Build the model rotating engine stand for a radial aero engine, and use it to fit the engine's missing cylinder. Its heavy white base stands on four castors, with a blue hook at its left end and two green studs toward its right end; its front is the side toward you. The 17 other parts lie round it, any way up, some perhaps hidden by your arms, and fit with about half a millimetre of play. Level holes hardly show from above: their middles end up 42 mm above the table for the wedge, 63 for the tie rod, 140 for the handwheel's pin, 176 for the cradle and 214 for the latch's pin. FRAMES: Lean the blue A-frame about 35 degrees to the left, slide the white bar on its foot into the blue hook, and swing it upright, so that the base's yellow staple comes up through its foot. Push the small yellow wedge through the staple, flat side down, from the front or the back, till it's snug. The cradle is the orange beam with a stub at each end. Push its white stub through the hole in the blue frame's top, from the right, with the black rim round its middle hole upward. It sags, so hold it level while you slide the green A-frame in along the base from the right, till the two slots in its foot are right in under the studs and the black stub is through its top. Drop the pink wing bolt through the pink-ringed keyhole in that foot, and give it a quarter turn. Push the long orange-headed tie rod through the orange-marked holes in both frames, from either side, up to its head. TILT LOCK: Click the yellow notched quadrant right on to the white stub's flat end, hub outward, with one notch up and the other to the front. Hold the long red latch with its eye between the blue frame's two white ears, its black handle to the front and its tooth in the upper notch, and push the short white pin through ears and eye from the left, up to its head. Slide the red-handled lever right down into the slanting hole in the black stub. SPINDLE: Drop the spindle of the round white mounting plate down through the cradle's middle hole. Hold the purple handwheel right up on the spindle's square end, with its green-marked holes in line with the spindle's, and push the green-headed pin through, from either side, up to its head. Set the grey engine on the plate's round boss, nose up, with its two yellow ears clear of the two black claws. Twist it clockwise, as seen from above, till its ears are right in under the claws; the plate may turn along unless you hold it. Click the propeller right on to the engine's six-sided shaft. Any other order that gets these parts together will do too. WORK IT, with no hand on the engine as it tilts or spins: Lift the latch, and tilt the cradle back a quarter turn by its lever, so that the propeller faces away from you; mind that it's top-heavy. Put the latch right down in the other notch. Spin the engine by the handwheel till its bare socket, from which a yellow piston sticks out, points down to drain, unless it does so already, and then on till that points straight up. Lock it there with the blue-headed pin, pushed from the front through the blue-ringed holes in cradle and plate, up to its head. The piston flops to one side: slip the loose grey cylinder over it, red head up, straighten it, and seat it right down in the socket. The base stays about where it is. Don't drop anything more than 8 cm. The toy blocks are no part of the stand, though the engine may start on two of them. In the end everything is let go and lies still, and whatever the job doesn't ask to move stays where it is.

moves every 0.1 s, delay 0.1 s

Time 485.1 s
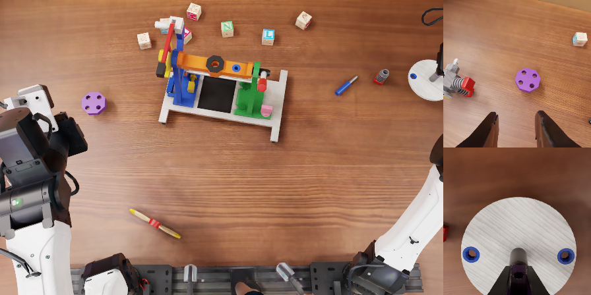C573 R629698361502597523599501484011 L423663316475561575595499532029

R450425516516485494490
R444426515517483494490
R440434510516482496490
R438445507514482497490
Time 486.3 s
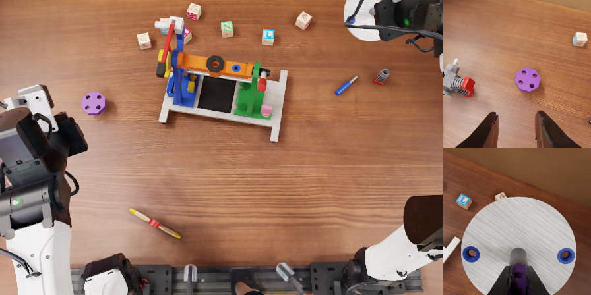C573 R566641363484568572590480539011 L423663316475561575595499532029

R428480477517476500490
R427485476518476500490
R427495474517476501490
R426503473517475501490
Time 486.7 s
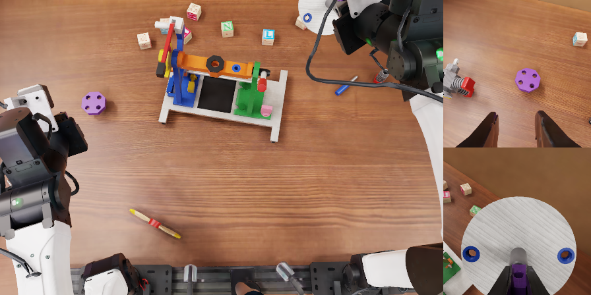C573 R544634358466551579580471553011 L423663316475561575595499532029

R430514473516476501490
R433522472516477501490
R440529473514480501490
R447533473512482501490
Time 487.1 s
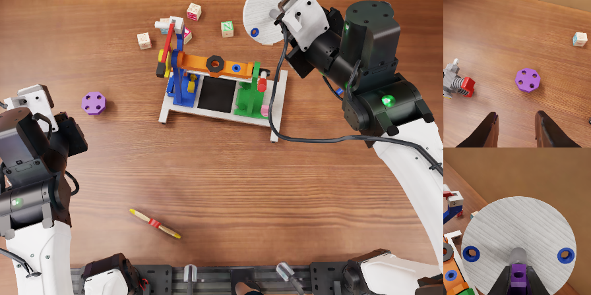C573 R519638349443530577565459564011 L423663316475561575595499532029

R455535474510484501490 L510497506497506499500
R459535473510485501490 L520495511493512499500
R464535472509486501490 L538487520490523498500
R467538472508487501490 L554476528490533498500
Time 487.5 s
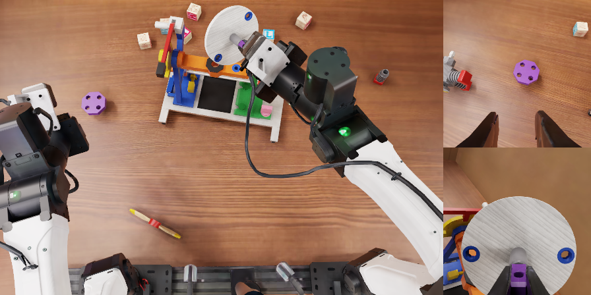C573 R507645342432517572558452566011 L427664317482569570597499526029

R473540474506489500490 L566473530490539497500
R476543476504490499490 L571474529490542497500
R479546476503491499490 L576476523490543495500
R481545475503491499490 L578477519491543494500
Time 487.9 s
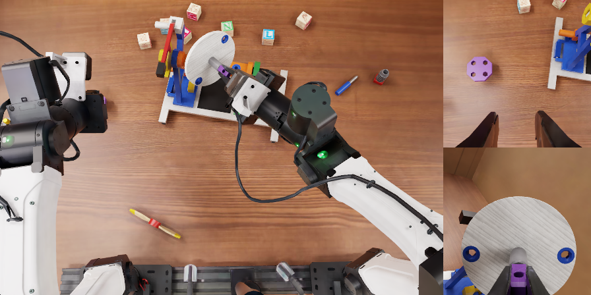C573 R499653334425506566553447566011 L446659325511581557599495488029

R483545473502491499490 L578478512492543492500
R485544471503491499490 L578479508493542491500
R489538475502492498490 L569482503494537491500
R492534479500494497490 L562484500496532491500
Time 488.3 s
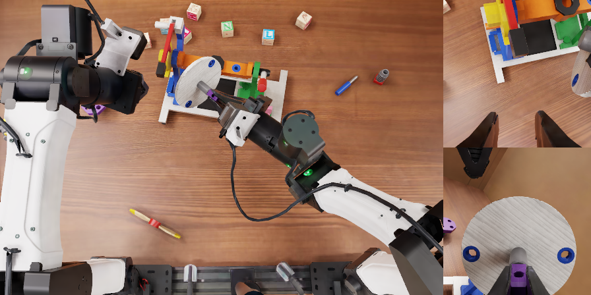C573 R495662326419500559549444567011 L468654328536586535586483452029

R495524486499496498490 L547486498498524493500
R496517491499497498490 L537488497499519494500
R498514494499498498490 L524491498501513495500
R498513495 L517493499501508496500
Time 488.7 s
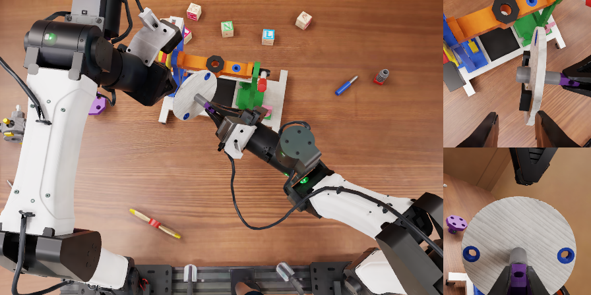C573 R494664324418500558547443567011 L478652328545586524575478438029

R498514495498498498490 L513494499501506497500
R498514495498498498490 L512495499501505497500
R499511496 L511496498501505497500
R499505497 L511496498500505497500
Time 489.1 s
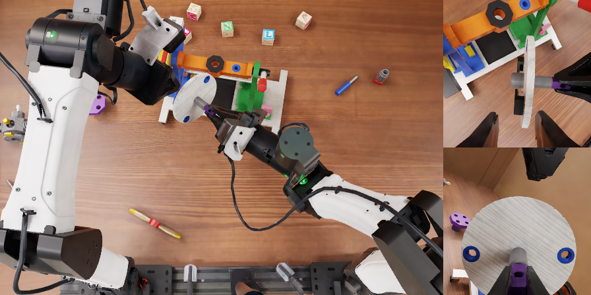C573 R494667323418502557546444569011 L479652328547585524574477437029

R500502498 L509497499500504498500
L506498500
L503499499
hold
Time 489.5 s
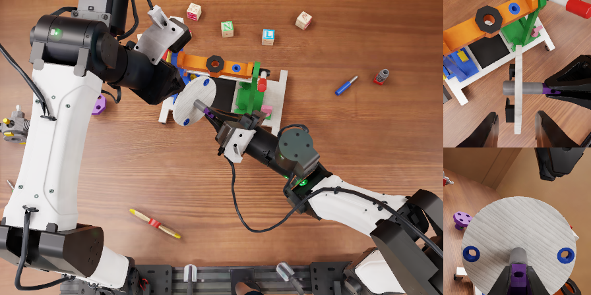C573 R494668322417502556545444569011 L481651328549584522571476434029

hold
hold
L504507503
L507514505501499500500
L508519505
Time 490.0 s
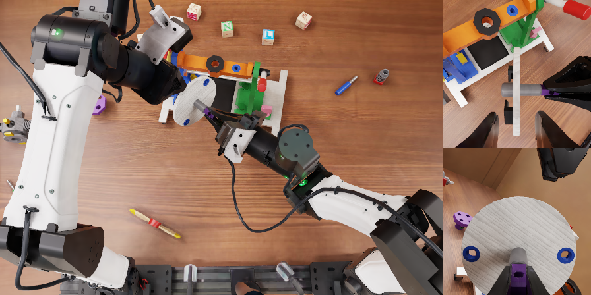C573 R494668322417502556545444569011 L483651330550583524570478432029

L504518499497497501500
L502513498498497501500
L502512499499497501500
L501512499498497502500
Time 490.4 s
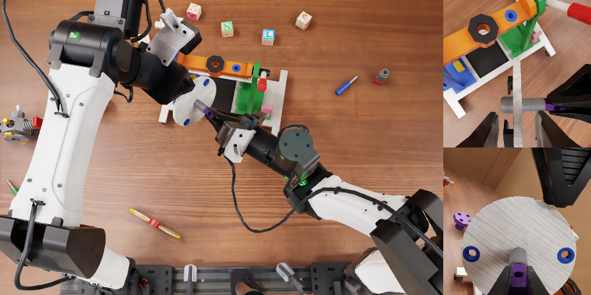C573 R494668322417502556545444569011 L485656331551583523569477432029

L500510498498496502500
L500510499499496502500
L499512500499496502500
L499512499499496502500
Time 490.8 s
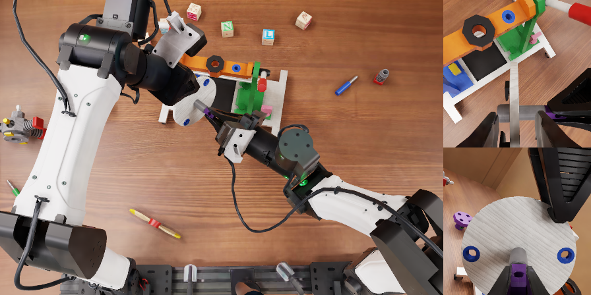C573 R494668322417502556545444569011 L487659331551583523569476432029

L497509498499496502500
L496506497499496502500
L495503498500496502500
L495502498500497502500
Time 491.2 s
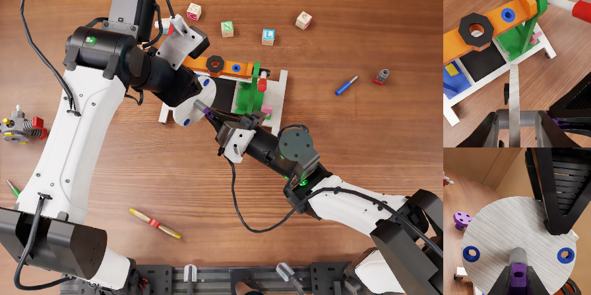C573 R494668322417502556545444569011 L488660331551583522569476432029

L495502497500497502500
L495502497500497502500
L495501498500497502500
L497499499
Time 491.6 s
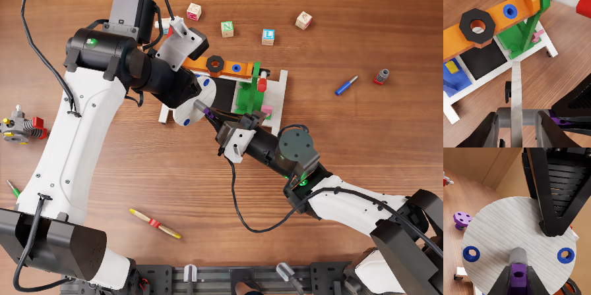C573 R494668322417502556545444569011 L487661331549584523571476434029

L498499500
hold
hold
hold
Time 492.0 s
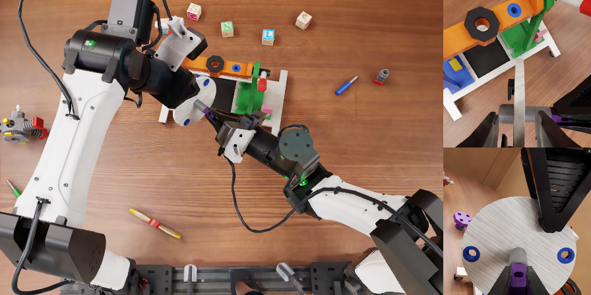C573 R494668322417502556545444569011 L487661331548584524572477434029

L500500499500500499470
L499501499499500499470
L499500499499500499491
L498500500500500499493
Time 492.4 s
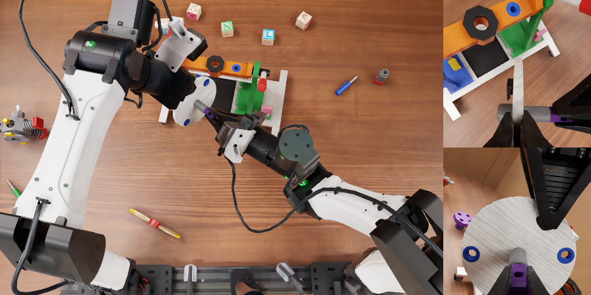C573 R494668322417502556545444569011 L487661330549584523572477434007

L499500500500500499493
L499500500500500499493
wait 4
R499499501500500500514
R499499501500500500512
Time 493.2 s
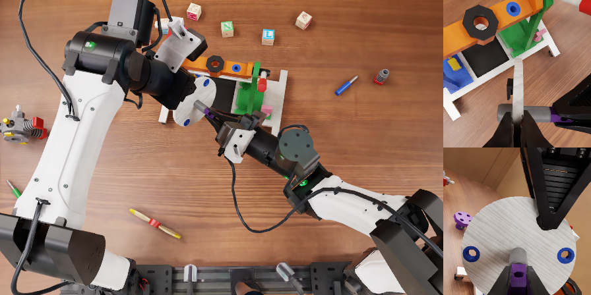C573 R494668322417502556545443569013 L487661330549584524572477434007

R499499501500500500509
L500498500
L500498501
hold
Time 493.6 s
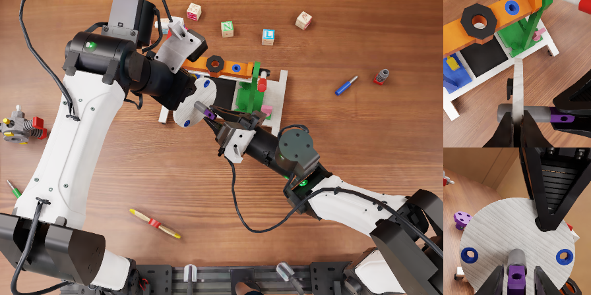C573 R494668322417502556545443569023 L487661330549584523572476434007

R507500497
R514501494500501499500
R514501494 L499499501
R516501492
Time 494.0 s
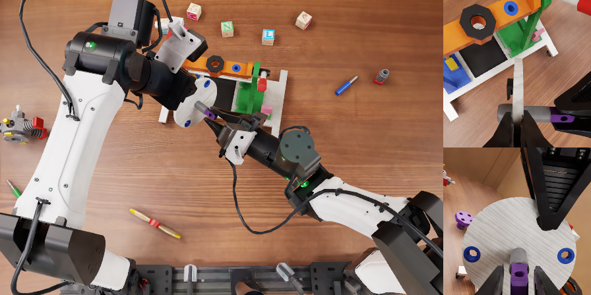C573 R495667321417502556545443569023 L487661330549584523572476434007

R517502492
R517504491
R515502492
R513503493
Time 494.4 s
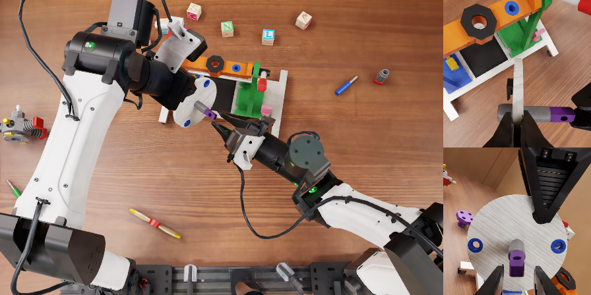C573 R498667319417502556545443569023 L487661330549584523572476434007

R513504493
R513504493
R513504493
R511503495
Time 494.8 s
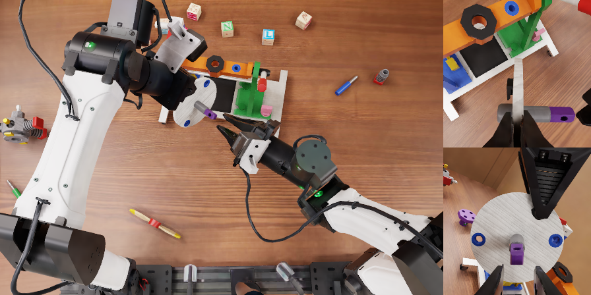C573 R501667317417502556545443569023 L487661330549584523571476434007

R508504496
R506505498
R506505498
R506505498
R506505498
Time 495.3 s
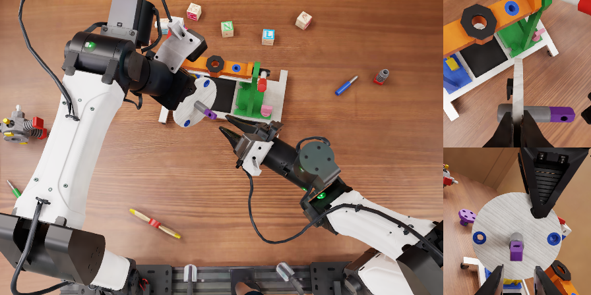C573 R502667316417502556545443569023 L487661330549584523571476434007

R505503499
R503501499
hold
hold
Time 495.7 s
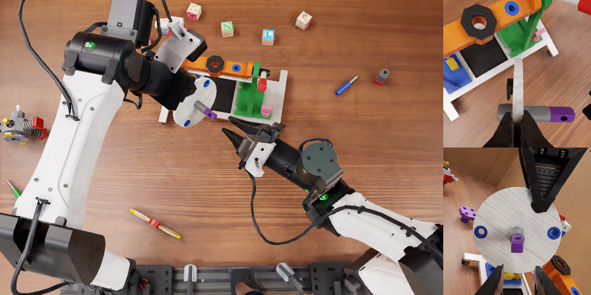C573 R503668316417503556545443569023 L487661330549584523571476434007

hold
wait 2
R510500494499500501500 L503496508507505500493
R520499488 L505493516514509499493
R533489492492498506500 L506484518528516499493
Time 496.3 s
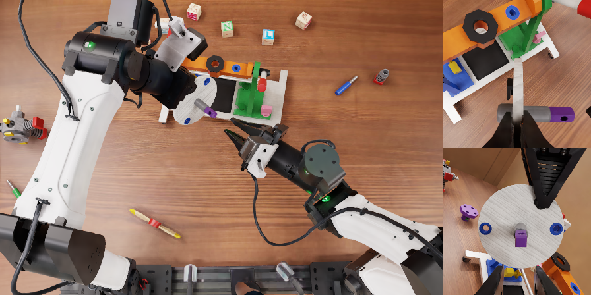C573 R506668315418503557546443569023 L488660333551582528569481431007

R541479500486496510500 L505478513537522499493
R542473515479493516500 L503476498543526503493
R537470525476489520500 L503477491546527506493
R533476529475487521500 L505482489549527510493
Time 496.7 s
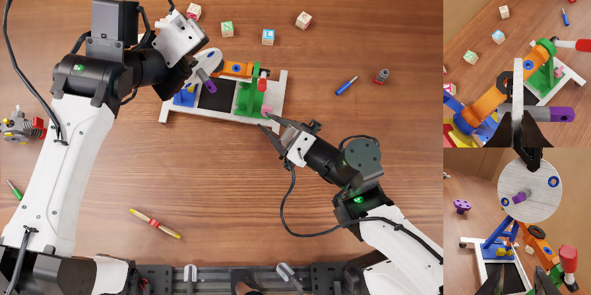C573 R524663322420504559553461575023 L489648339560560553552521418007

R533488526473485520500 L505487490552527513493
R526502519475485518500 L507496493554524517493
R519506516479487515500 L509503495555522520493
R502506511484489511500 L513515498555518522493
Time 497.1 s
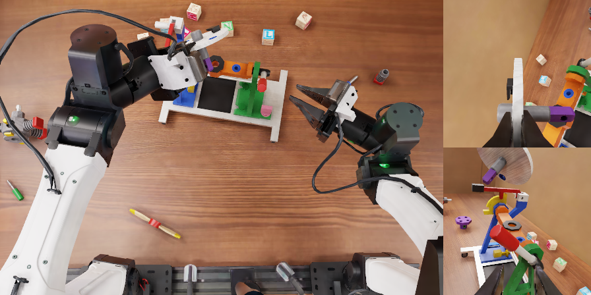C573 R536663331415503552552489585023 L490637340569525568528578443007

R491501510490492507500 L515524501556515522493
R489496507496495504500 L514546502545510520493
R492494507498497503500 L514566505532506517493
R493494505499497502500 L511577506514503512493
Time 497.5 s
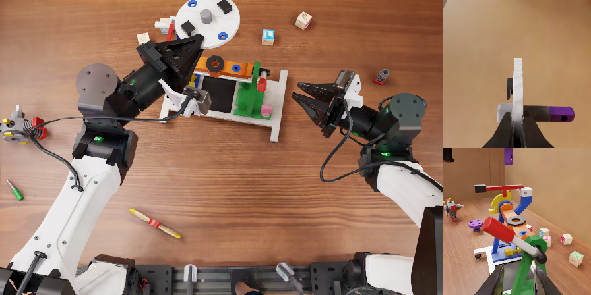C573 R536665333413503549549499587023 L494639341575493565507600503007

R493495505 L507573504502501508493
R493495504 L504556501497501505493
R493496504 L503545500496500503493
R495496503 L503533499495500501493
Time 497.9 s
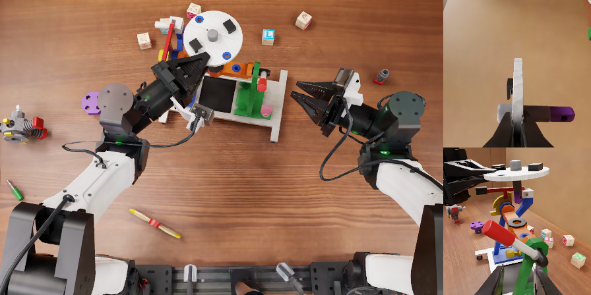C573 R535664333412502547547500588023 L495654343577493564501599510007

R497498502 L503527498494500501493
R499499501 L502522498494500501493
L502520498494500501493
L503520497494500500493
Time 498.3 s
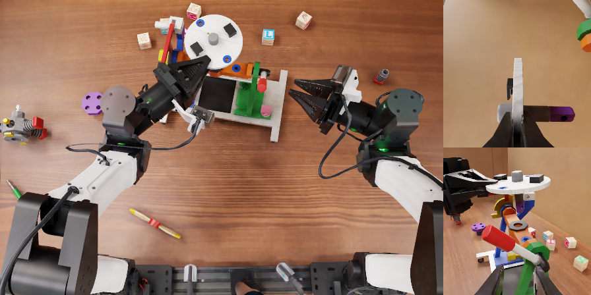C573 R535663334412502547547501588023 L495656343577493564501600510007

L503520497494500500493
L501517499495500500493
L501509500497499500493
L501503500
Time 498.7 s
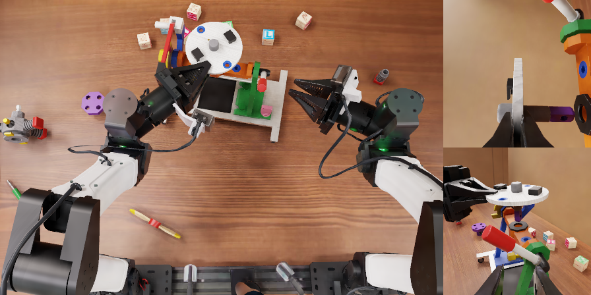C573 R535663334411502546547500589023 L495661343577496564500600506007

hold
hold
hold
hold
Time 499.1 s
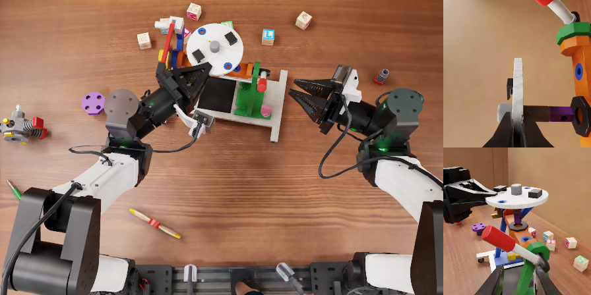C573 R535663334411502546546500589023 L495661342577497564500600505007

hold
hold
hold
hold
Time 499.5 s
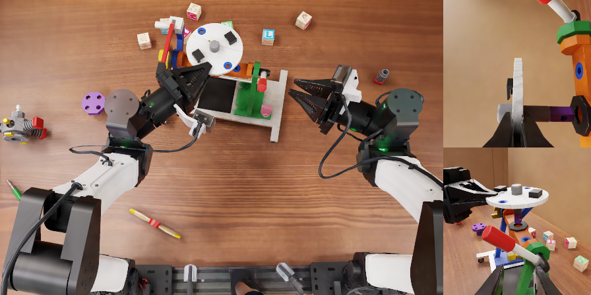C573 R535663334411502546546500589023 L495661342577497564500600505007

L499500499
L497501499499501498493
L497502500
L498505501
L498509501
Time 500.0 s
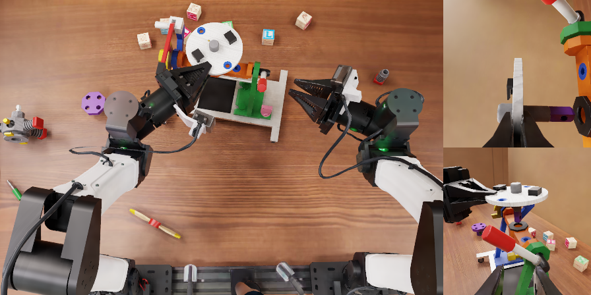C573 R535663334411502546546500589023 L495661342576495564502600506007

L498510501
L498509501
L498509501
L497509501
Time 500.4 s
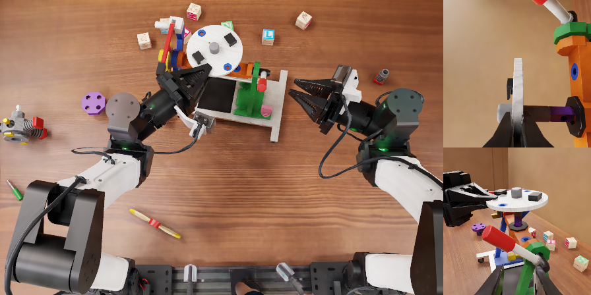C573 R535663334411502546546500589023 L495663342576495564502600505007

L497509501
L498511501
L498512501
L498514501
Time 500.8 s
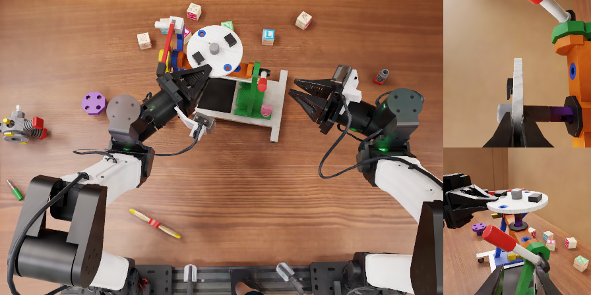C573 R535663334411502546546500589023 L495663343576494564502600507007

L498515501497500501493
L498517501497500501493
L498519502496500501493
L498519502495502501493
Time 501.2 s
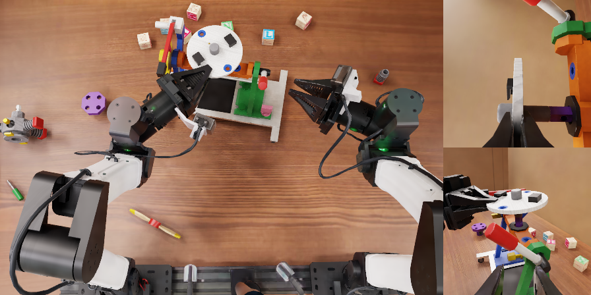C573 R535663334411502546546500589023 L495664342576492564503600509007

L498518501495503502493
L498512500497502501493
L499507499
L499506500499499500493
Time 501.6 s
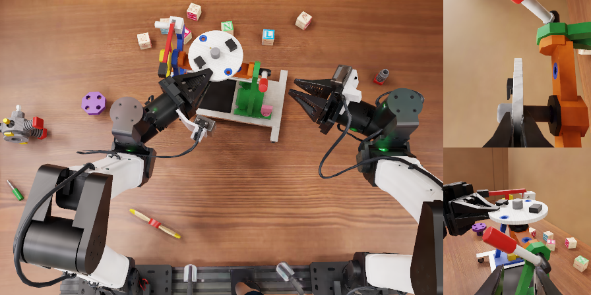C573 R535663334411502546546500589023 L496668343577495564502600505007

L499505501499497500493
L498504502
L499503502500499501493
L498503501500501501493
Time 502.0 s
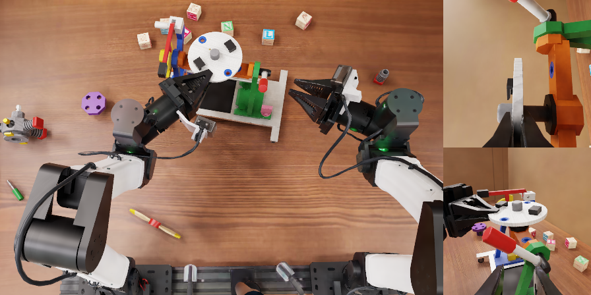C573 R535663334411502546546500589023 L495669343576495565502600505007

L497504501
L497504501
L498504501
L498504501
L498504501
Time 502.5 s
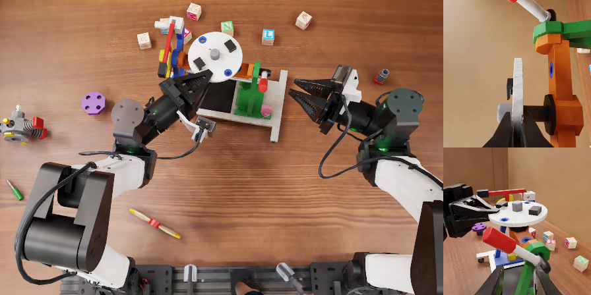C573 R535663334411502546546500589023 L496669343576495565502600505007

L498504501
L498503501
L498502500
hold
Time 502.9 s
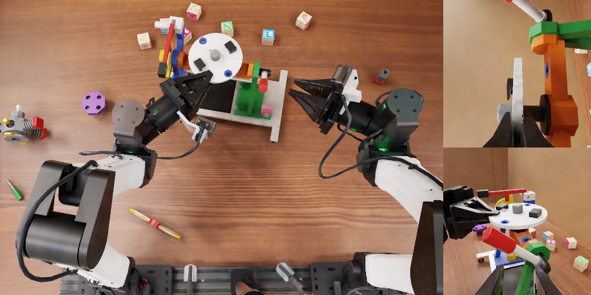C573 R535663334411502546546500589023 L495670343576496564502600504007

hold
hold
hold
hold
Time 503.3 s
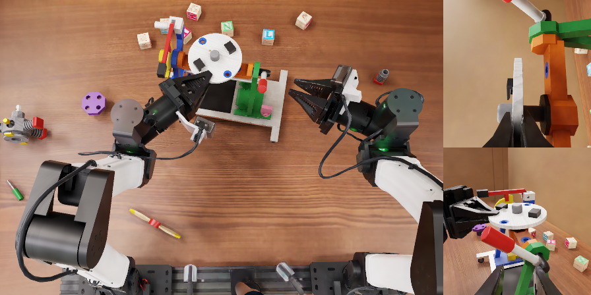C573 R535663334411502546546500589023 L495670343577496564501600505007

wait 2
L500499501500500500515
L500499501500500499515
L500498501500500499512
L501497500
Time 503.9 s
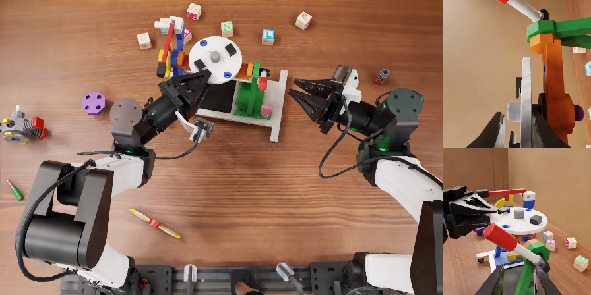C573 R535663334411502546546500589023 L495670343577496564501600504021

L501498500
L501498500
L501502501
L501508502
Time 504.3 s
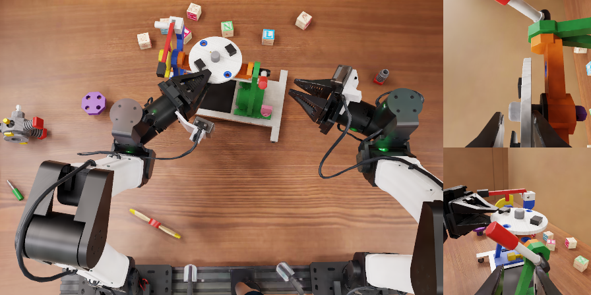C573 R535663334411502546546500589023 L495670343577495564501600505021

L501513502
L501517502
L497514497
L493513493
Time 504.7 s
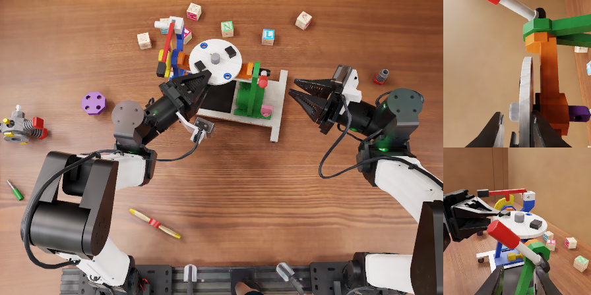C573 R535663334411502546546500589023 L495672343577494564502600507021

L489511489
L488511487497500500500
L489509487497501500500
L491506488
